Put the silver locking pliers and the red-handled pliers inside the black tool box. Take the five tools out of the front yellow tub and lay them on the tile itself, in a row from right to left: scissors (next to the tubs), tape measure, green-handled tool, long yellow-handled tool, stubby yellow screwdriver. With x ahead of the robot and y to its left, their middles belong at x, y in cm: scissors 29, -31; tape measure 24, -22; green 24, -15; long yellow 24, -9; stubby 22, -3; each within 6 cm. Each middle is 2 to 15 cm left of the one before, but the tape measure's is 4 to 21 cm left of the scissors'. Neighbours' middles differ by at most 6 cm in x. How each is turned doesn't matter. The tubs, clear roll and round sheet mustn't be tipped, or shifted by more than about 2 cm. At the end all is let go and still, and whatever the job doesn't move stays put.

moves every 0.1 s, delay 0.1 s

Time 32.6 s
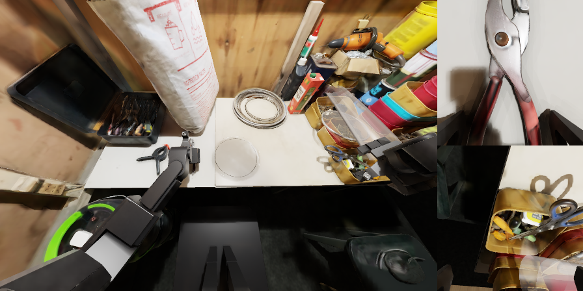C560 R627594284541590513469500595099e646510230 L465643316498592538600500506070e423604235

L496505500
L497505498
L497505498
L496505498
L497505498
L496505498
L496505498
L496505498
L496505498
L496505498
L496505498
L496505498499500501460
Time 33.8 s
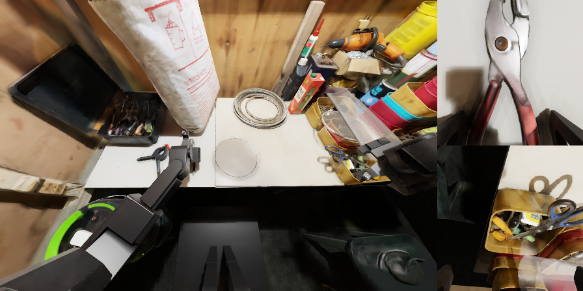C560 R627594284541590513469500595099e646510230 L465643317499592538600499506070e423604236

L496505498499500501460
L499503497499501500460
L499503496498500500460
L499503496498500500460
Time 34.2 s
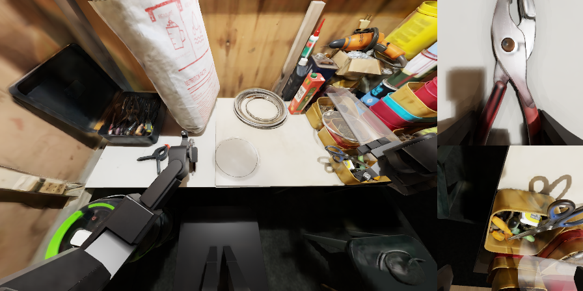C560 R627594284541590513469500595099e646510230 L464643317498592539600500507053e423604236

L499503497499500500460
L499493496
L499483496
L499470497
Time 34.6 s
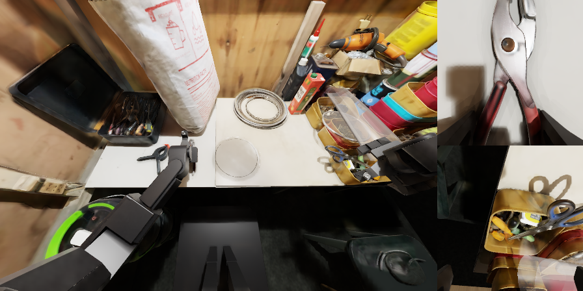C560 R627594284541590513469500595099e646510230 L464642316498593536600500507053e422603237

L498459501503501500490
L494446506509501499490
L492439507512501499490
L491448503511501499490e480489507
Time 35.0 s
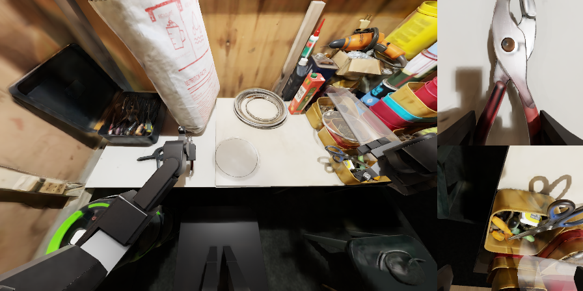C560 R627594284541590513469500595099e646510230 L463631314497593536600501506053e419602238

L493457504510501499490e482489508
L496473502506501500490
L500484502504501499490
L501491501
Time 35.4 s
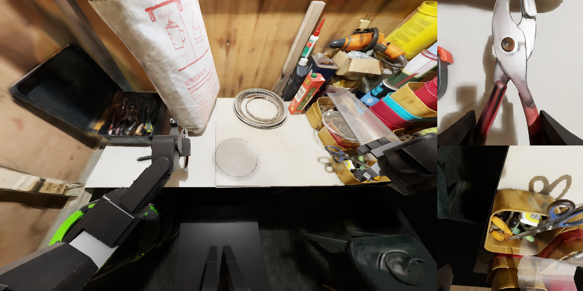C560 R627594284541590513469500595099e646510230 L460620315496590543600501507053e414599240

L501491501
L500491501
L500491501
L499493501
L499495501
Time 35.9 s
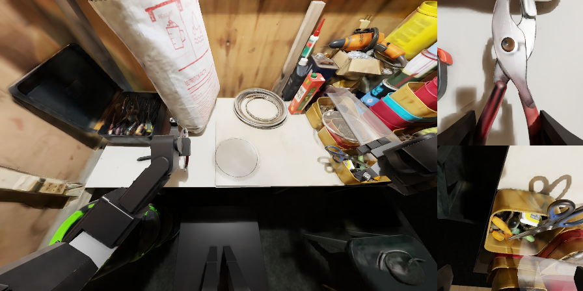C560 R627594284541590513469500595099e646510230 L461618315497590544600500506053e414599240

L499497501
hold
hold
hold
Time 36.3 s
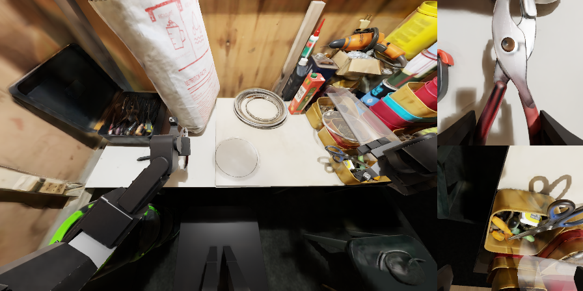C560 R627594284541590513469500595099e646510230 L461618315497590545600500506053e413598240

hold
L489498501
L479496502
L453491505502500501490
L439488506e448467486
L425486508502499503490e443459483
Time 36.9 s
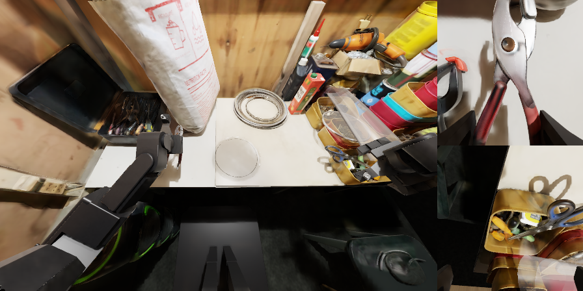C560 R627594284541590513469500595099e646510230 L451615317501589545600497503053e405593238

L426488509502501503490
L432492520
L433499530498498502490
L442504547496496502490e487477525
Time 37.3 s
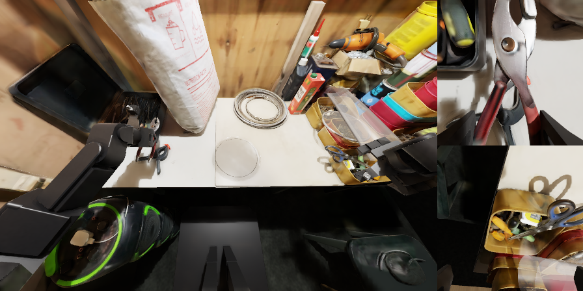C560 R627594284541590513469500595099e646510230 L427610322503588548600498497052e387579234

L447501560496493503490e496481543
L461505566495495501490
L471513565493495500490
L477517565493495499490
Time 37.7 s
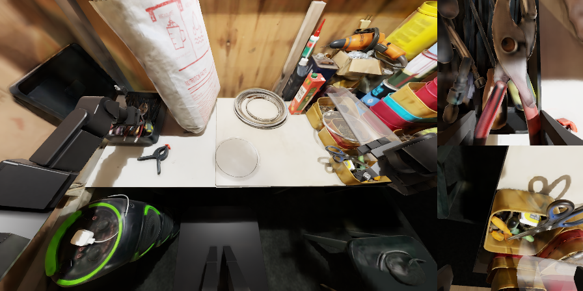C560 R627594284541590513469500595099e646510230 L409607345499589545600501500052e385571250

L480518565493496499490
L478519555493495499490
L478521546493494499490
L484528527493495500490
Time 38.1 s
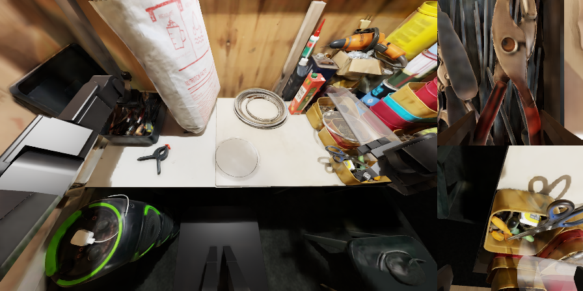C560 R627594284541590513469500595099e646510230 L402609371499591542600500501052e394565272

L491532513495496500490
L496535503496498500490
L499534501496499499490
L500526500497499499490
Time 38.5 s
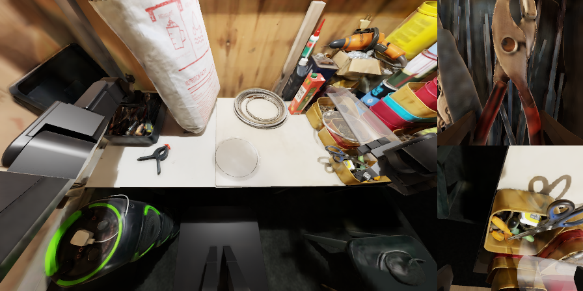C560 R627594284541590513469500595099e646510230 L399619377498592539600500504052e400562281

L500518499
L501513498498499500516
L502510498498499500516
L504510496497500500515
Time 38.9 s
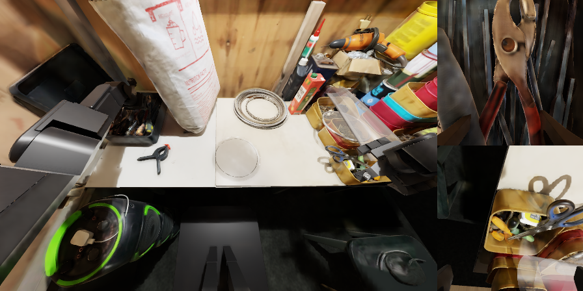C560 R627594284541590513469500595099e646510230 L398622378498592539600500505058e402561283

L503510496
L503510496
L502508496
L501505497
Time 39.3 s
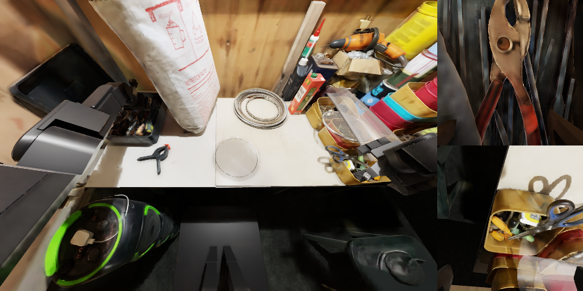C560 R627594284541590513469500595099e646510230 L399623378498592538600500505067e402561284

L500504497
L500503498
L501502499
hold
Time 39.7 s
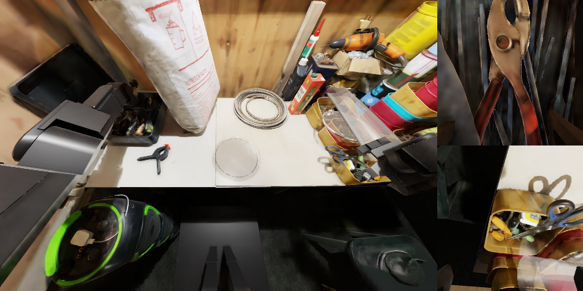C560 R627594284541590513469500595099e646510230 L399624378498593538600500505067e403561284

hold
L500488497
L500477493
L499457486505502500500
L491443476508501500500
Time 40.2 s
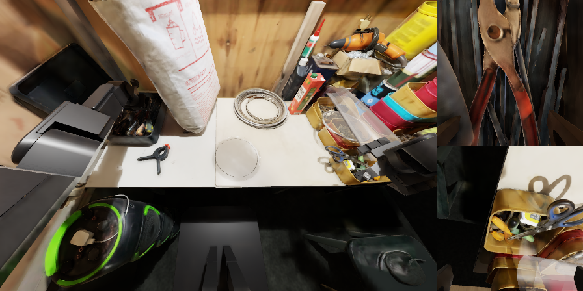C560 R627594284541590513469500595099e646510230 L401620375498594534600500505067e400562280

L487440466512502501500
L489442460514503501500
L491446455514503501500
L490446454513503501500
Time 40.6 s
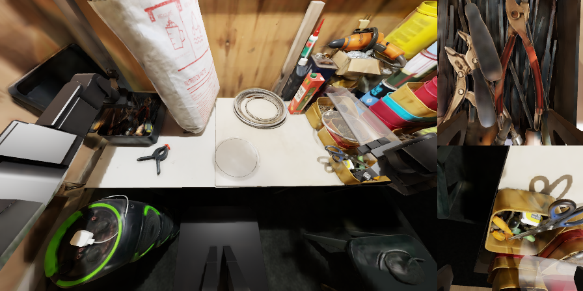C560 R627594284541590513469500595099e646510230 L395602361498589545600500506067e387564261

L491444454513503501500
L489444454514502502500
L490448455513503502500
L492450456511503502500
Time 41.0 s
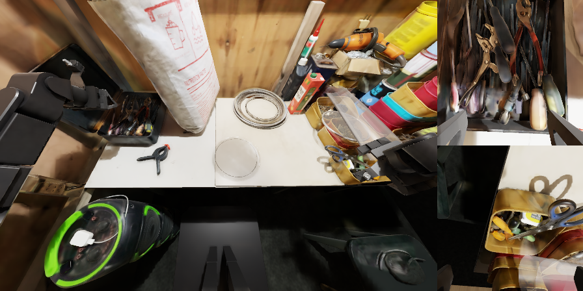C560 R627594284541590513469500595099e646510230 L391584342499581558600498504067e376560240

L494461468508502502500
L497471479507502502500
L500484490504501501500
L502493494e496491494
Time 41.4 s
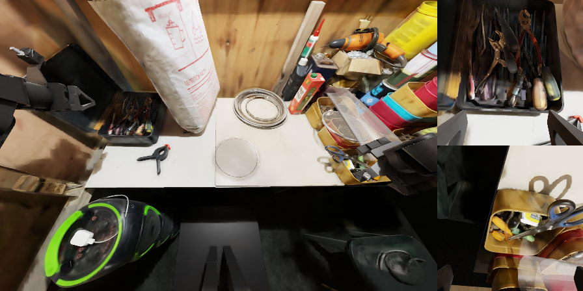C560 R627594284541590513469500595099e646510230 L388573331499575566600499503067e371553226

L501492499
L500494498
L502497499
L503497499
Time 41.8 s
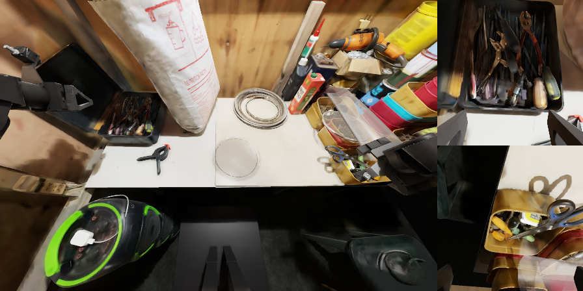C560 R627594284541590513469500595099e646510230 L388571331498575567600500503067e370552225

L502497499
L501498499
hold
hold
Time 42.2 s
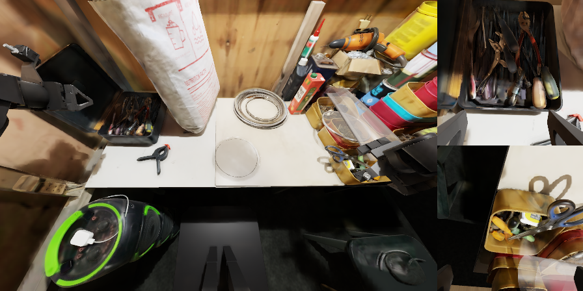C560 R627594284541590513469500595099e646510230 L388571331498575567600500502067e370552225

hold
R500507500e500507500 L500506500e500507500
R500514500e500514500 L500513500e500514500
R500521500e500521500 L500520500e500520500
R500527500e500526500 L500526500e500526500
R500532499e500531500 L500531500e500531500
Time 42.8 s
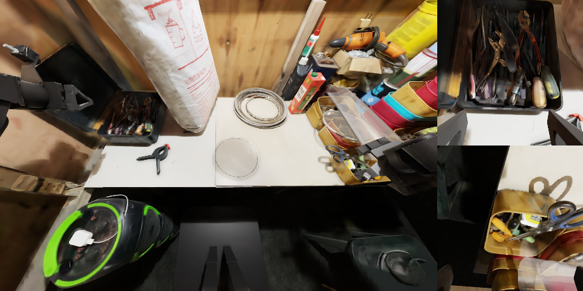C559 R627590280541590513470500595099e645506227 L388567328499575567600500502067e369547223

R500536498e500535500 L500535500e500535500
R500538499e500538500 L500538500e500539500
R499539501e500542499 L499540500e500541500
R498539502e500545499 L499541501e499544501
